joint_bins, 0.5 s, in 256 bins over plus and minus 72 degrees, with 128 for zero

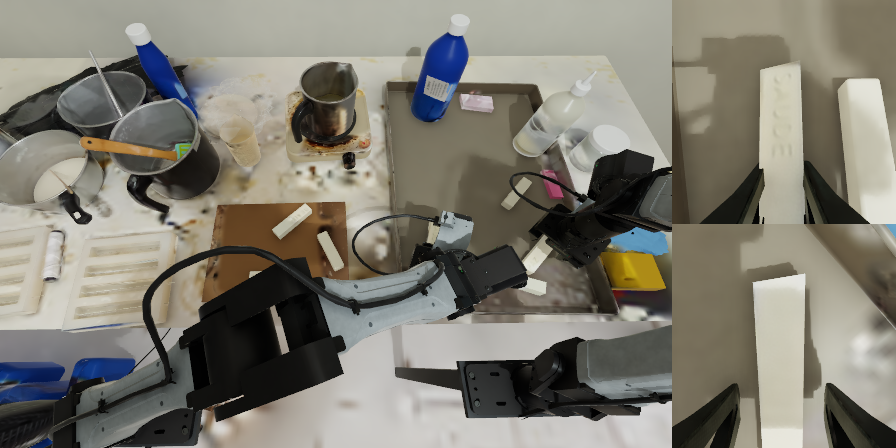R joints -25 98 42 -23 5 23, 247 -455 25, 12 -16 -98, -77 -63 1, 55. L joints -71 149 114 -31 -32 -48, 244 -215 24, 60 -20 -77, -32 -95 0, 24. Camera 53 -4 599, 42 -3 -91, -6 -100 0

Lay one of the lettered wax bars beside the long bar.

128 128 128 128 128 128 136 128 128 128 128 128 128 0
